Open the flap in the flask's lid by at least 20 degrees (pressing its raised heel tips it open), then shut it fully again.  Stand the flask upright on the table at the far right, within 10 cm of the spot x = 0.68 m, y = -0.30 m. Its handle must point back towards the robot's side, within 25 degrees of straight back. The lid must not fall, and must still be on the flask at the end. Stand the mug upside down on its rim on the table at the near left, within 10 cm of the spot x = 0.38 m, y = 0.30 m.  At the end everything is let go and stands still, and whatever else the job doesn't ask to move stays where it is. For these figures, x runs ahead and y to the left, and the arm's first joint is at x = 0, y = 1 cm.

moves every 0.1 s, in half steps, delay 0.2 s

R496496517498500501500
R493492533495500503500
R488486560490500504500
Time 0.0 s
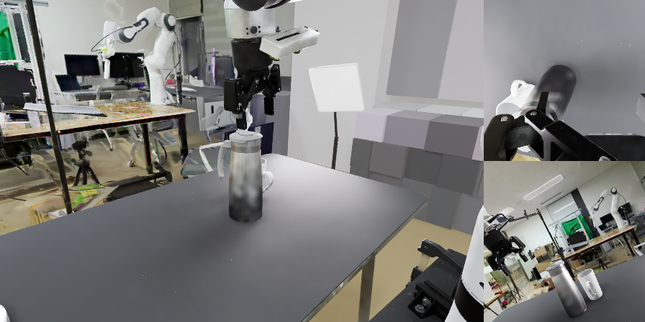C518 R508531408508598520435520426088e579430312

R483484582486498504500
R481484590483498503500
R480486596482498505500
R477486598481498503500
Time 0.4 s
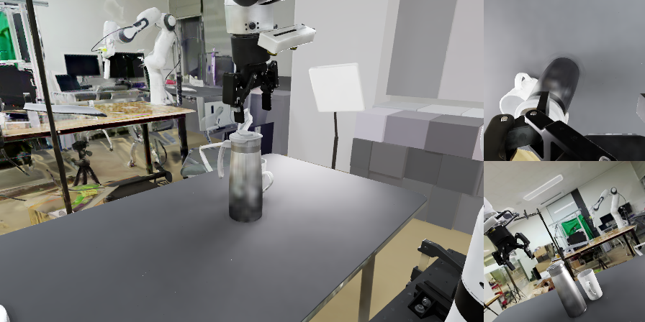C518 R506529415506598518435517426088e577430316

R476486596481498503500
R475488592482498505500
R476490582482496505500
R480494569483496503500
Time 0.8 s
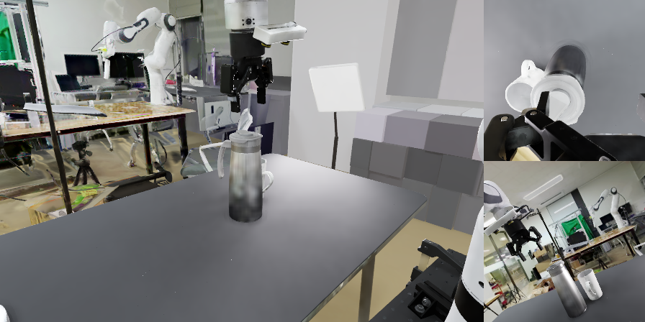C518 R504527429504599511434511426088e570431327

R483494558485496502500
R485494547488496503500
R489494535489498502500
R491494527492498503500
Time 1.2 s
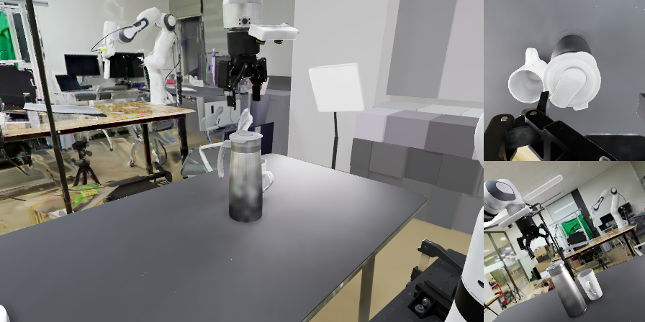C518 R501526439502600506434505425088e564433337

R493492523492498503500
R496492519492496503500
R496492519492496503500
R496494519492498503500
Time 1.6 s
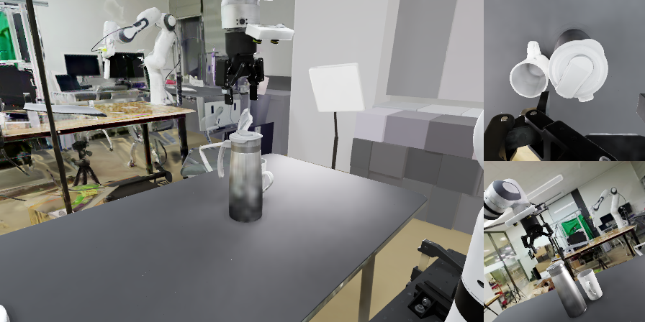C518 R500526443501600504434504425088e561435341

R497496518492498503500
R499496513494498502500
R500496507494498502500
R501496502494498502500
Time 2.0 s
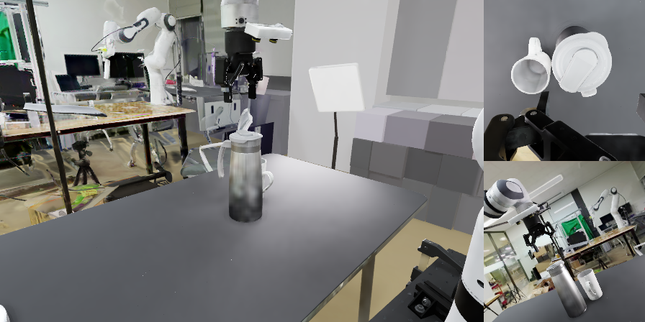C518 R499525446501600502434502425088e560436344

R502496499494498502500
R502496499495496503500
R503496498
R503496498
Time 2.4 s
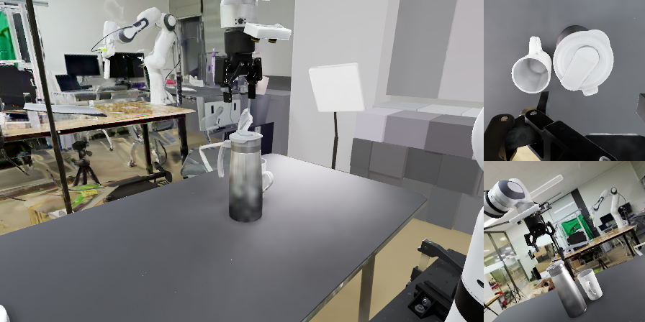C518 R499525447501600501434502425088e560436345

hold
hold
hold
hold
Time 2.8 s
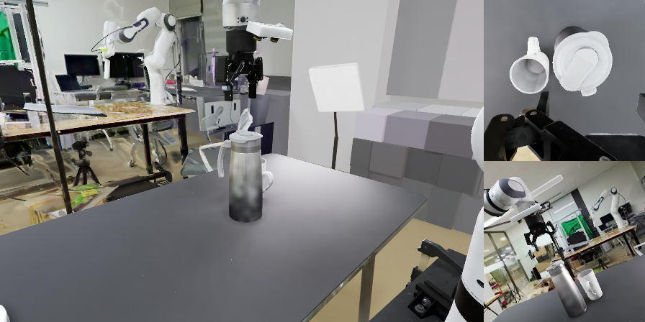C518 R500525447500600500435500424088e560436345

hold
R501506497500498500460
R503510493500494500460
R509520485502486499460
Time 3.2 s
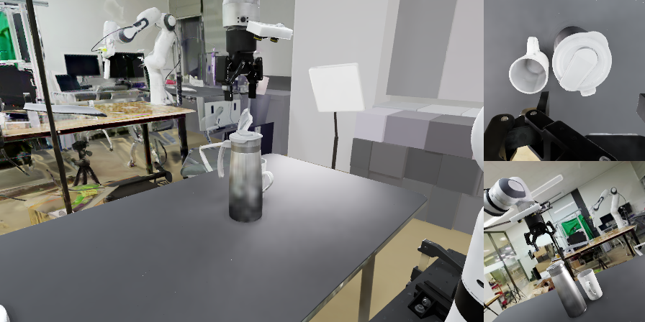C518 R499525447499600500435499424087e560436345

R517528478502478499460
R521536470502474499460
R525538468503472501460
R525538468506472501460
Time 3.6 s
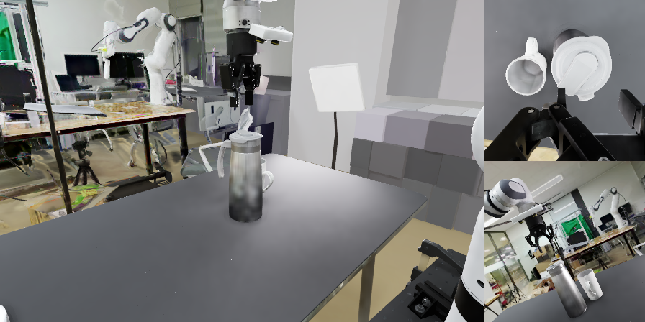C518 R500527445500600498441499419053e560436345

R525536468507474503461
R521536473507482503470
R517538478507488503479
R511536484507494503489
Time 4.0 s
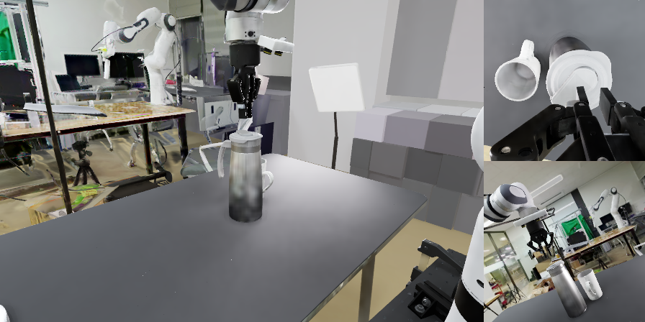C518 R503533442501600497453498412015e560436344

R509534487507496503500
R506524491507498503500
R503520493507500503500
R502520496507500503500
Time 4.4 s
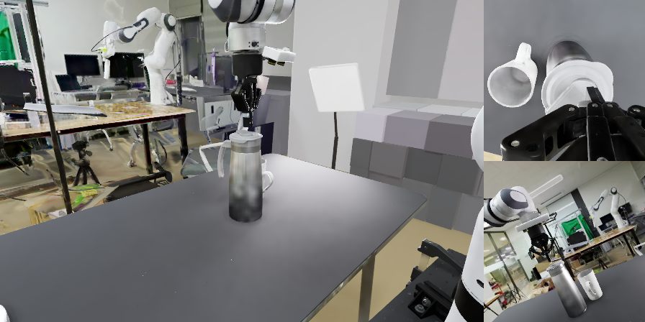C518 R504539441501600497456498410000e560436344

R502516496507500503500
R502520496507500503500
R501522497507500503500
R501520497506500501500
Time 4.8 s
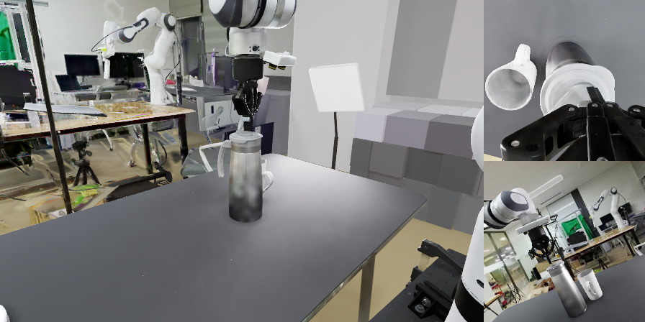C518 R504541440501600497456498410000e560436344

R501518497
R500516500506500501500
R500512500507500503500
R500510500507500503500
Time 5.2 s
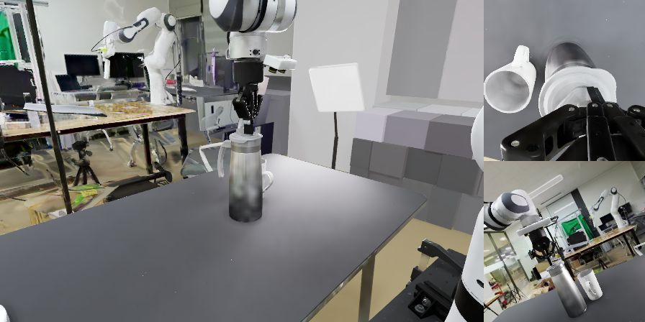C518 R504543440501600497456498410000e560436344

R499510498507500503500
R499510498506500501500
R499510498
R501508497
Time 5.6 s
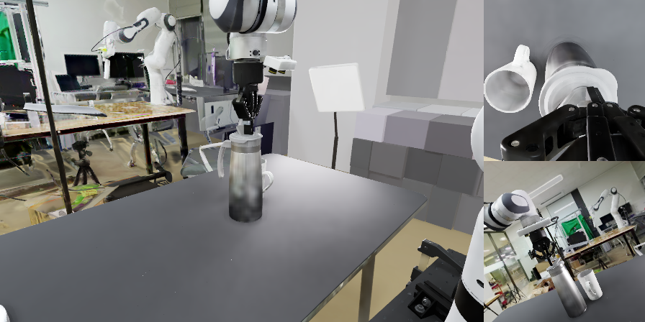C518 R504543440501600498456498410000e560436344

R502508496
R504508495
R504508495
R502506496
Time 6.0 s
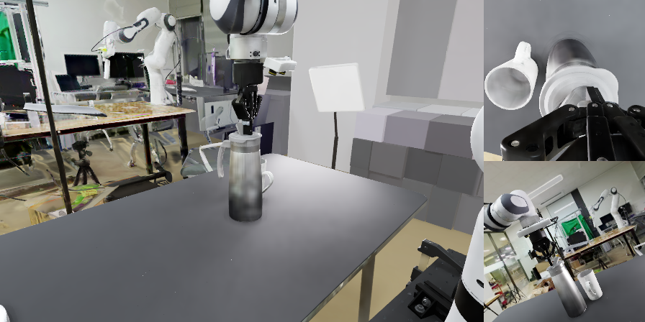C518 R504543440500600500456499410000e561436344

R502506499
R502506499
R501506502
R501506502
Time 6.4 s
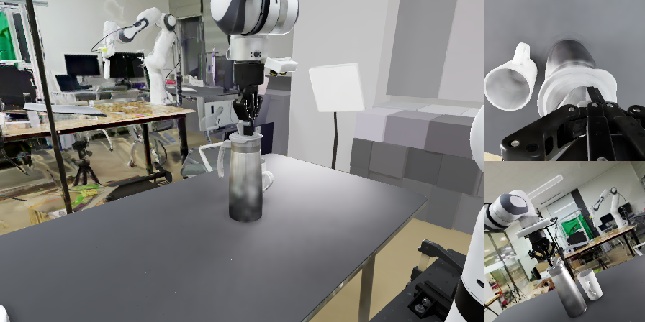C518 R504543440499600500456500410000e561435343

R501504502
R501504502
R501504502
R501504502
R501504502
R501504502
R501496502
R501486502
R499468510
R496448517
R490440540499504498500
R485436555
R488448548498504497500
R485466547496506498500
R484480546495506496500
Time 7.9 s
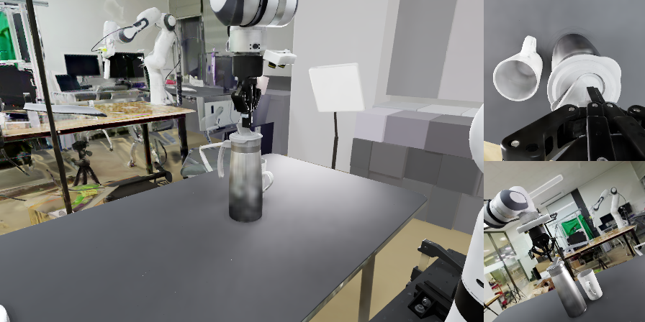C518 R503538444498600501456501410000e561436344

R488492536495506496500
R490500525495504496500
R495506515495504496500
R496506509495504496500
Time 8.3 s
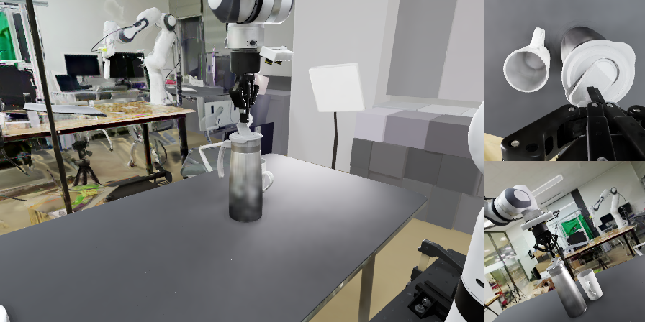C518 R502537449498600502455501411000e559437347

R496506509
R495504510
R495500510
R493500511
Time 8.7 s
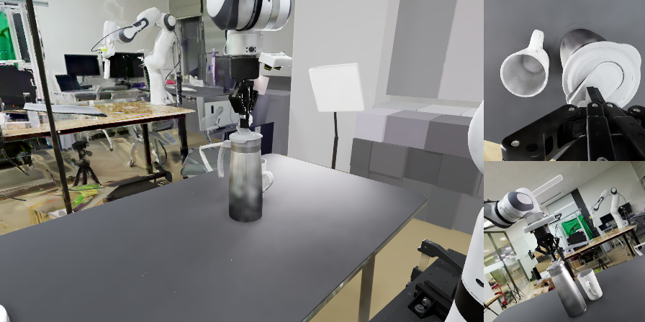C518 R502541448500600500455500411000e558438349

R493502511
R495500510
R494500509
R495504508
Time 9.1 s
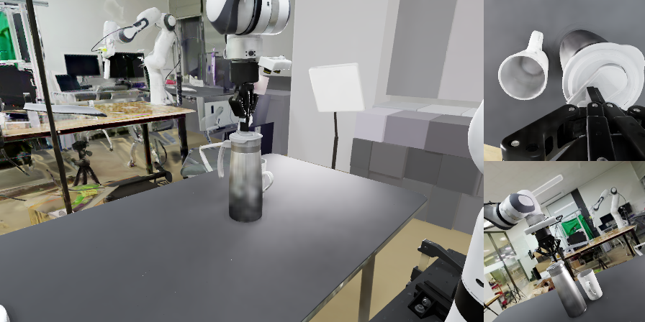C518 R502543449500600499455499411000e558439350

R495504508
R495504508
R495504508
R495504508
R495504508
R495504508
R495502508
R497502507
R496502505
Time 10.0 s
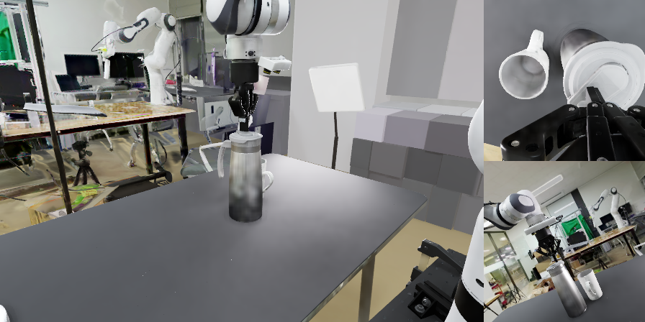C518 R502543449500600500454500411000e557439350

R496502505
R498502504
R500502500
hold
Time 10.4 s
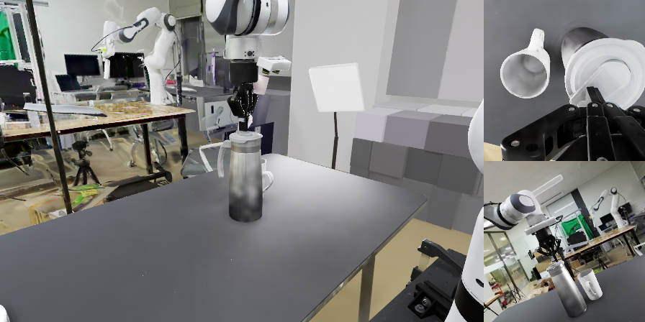C518 R501543450500600500453500412000e557439350

R502502496
R502502496
R502502496
R502502496
R502502496
R502502496
R502492496
R501484497
R487472499497500499540
R474460500496498500540
R450462503492498503540
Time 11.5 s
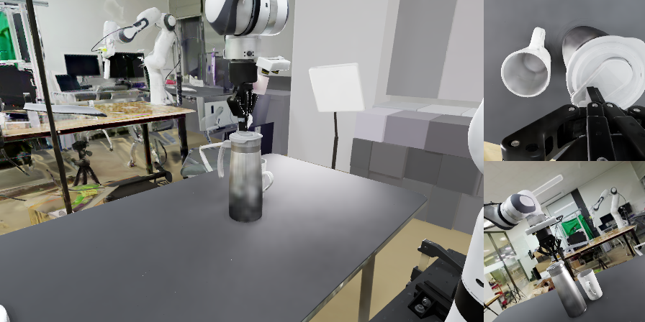C518 R501543450500600500453500412001e557440351

R428466506489498505540
R422482504487498506540
R425498505487498506533
R450524503490498504525
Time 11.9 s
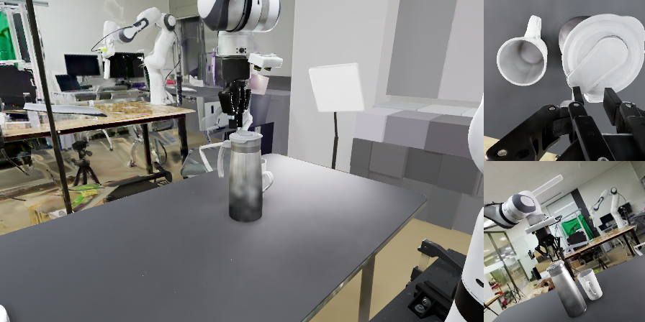C518 R494541452499600498454498411033e554442354

R473540498492500503516
R488526496494500502507
R492522495
R493516497
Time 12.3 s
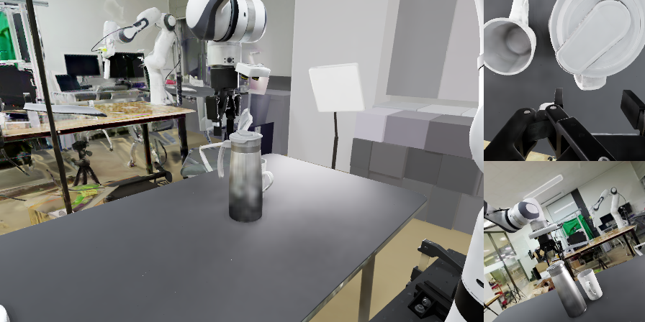C518 R488548452498600494454493411062e550446359

R493514497
R494512494
R497510492
R498504489
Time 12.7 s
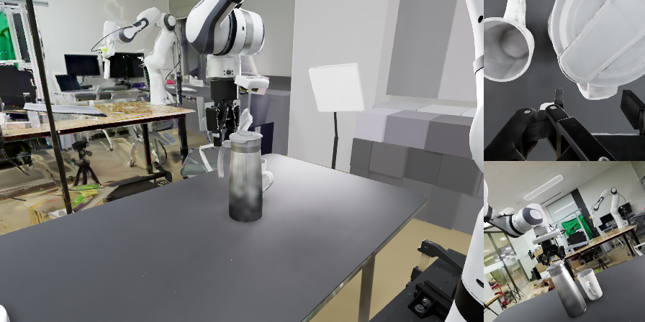C518 R488555453499600493454493412062e549449362

R498500489
R498496489
R498494489
R498494489
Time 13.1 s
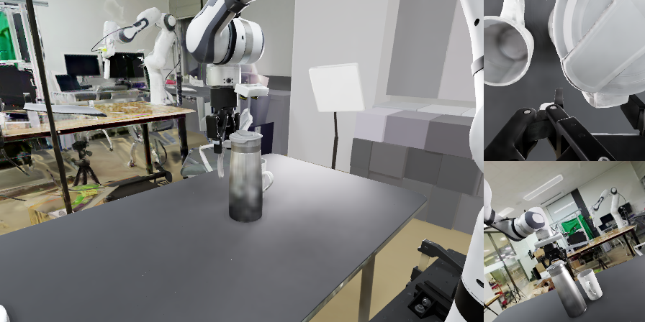C518 R488560453499600492454493412062e548450363

R498492489
R497486488
R497482488
R497478488
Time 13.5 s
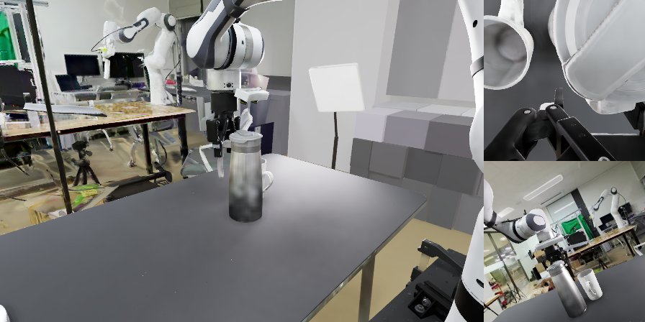C518 R488562453499600493454493412062e547451364

R498476489
R498476489
R498476489
R500476488
R502478489
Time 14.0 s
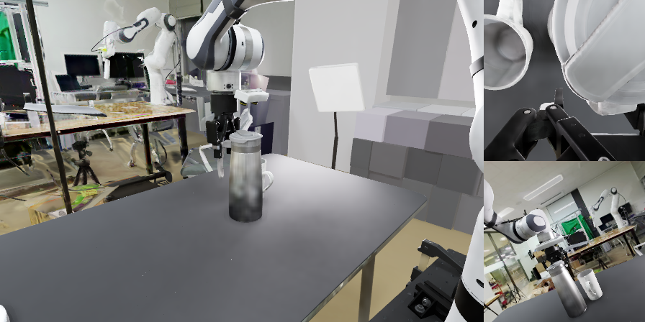C518 R487562453498600493453493412062e547451364

R504484491
R505492492
R504498495
hold
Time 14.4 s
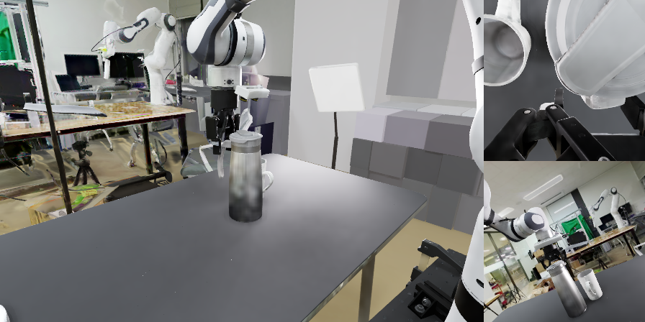C518 R487559452497600493454492412062e548449362

R499504503
R498504504
R498502504
R498502504
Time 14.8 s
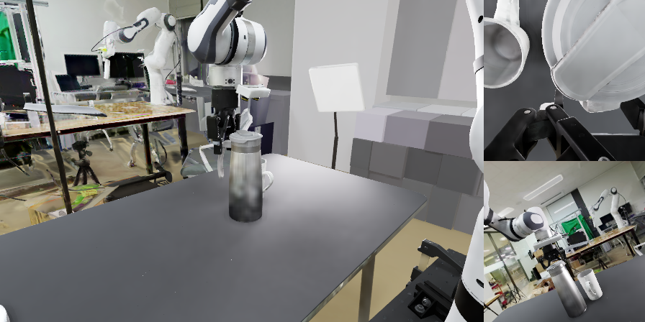C518 R488559451497600493454492411062e549448362

R498502504
R498502504
R498502504
R498502504
R498502504500500500460
R498502504500500500460
R498502504500500500460
R498502504500500500460
R498502504500500500460
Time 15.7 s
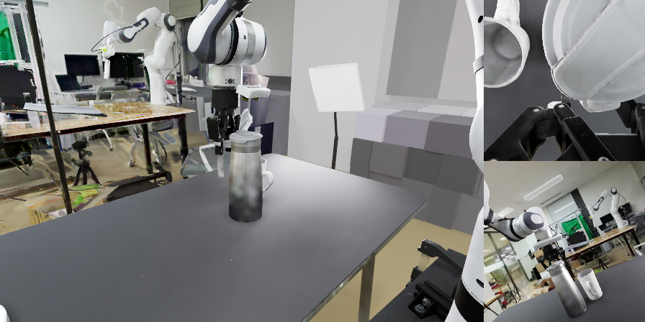C518 R488559451497600493454492411046e549448362

R498500504500500500468
R499500503500500500474
R499500503500500500474
R499500503500500500474
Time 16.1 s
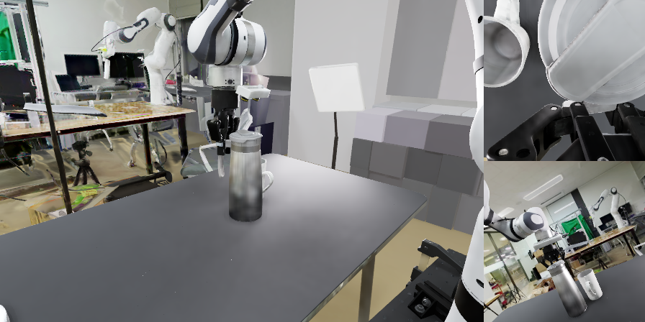C518 R488560451496600493454492411026e549449362

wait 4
R502490499
R502482499
R502460499
R502438499
R502432496
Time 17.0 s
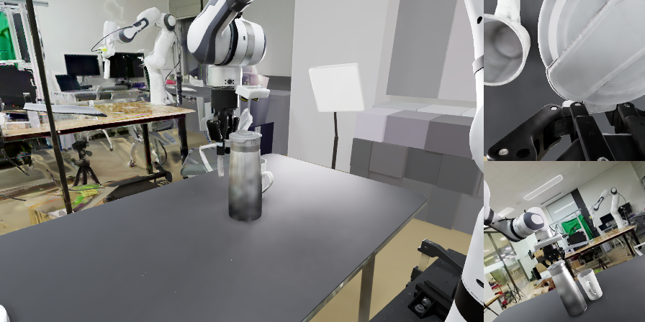C518 R487559452496600493454492411026e548449362

R506430491
R511444488
R514458484
R514468484
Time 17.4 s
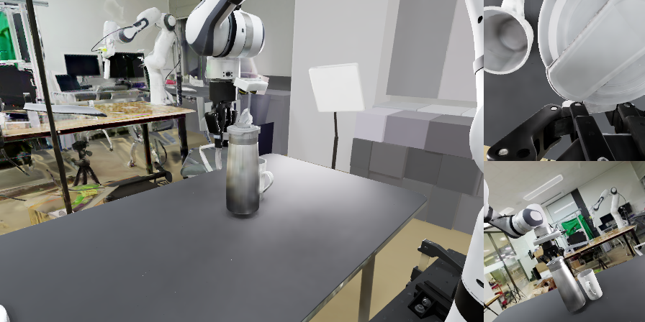C518 R486554454496600494455493411026e549449362

R514472484
R514472484
R514472484
R512474485
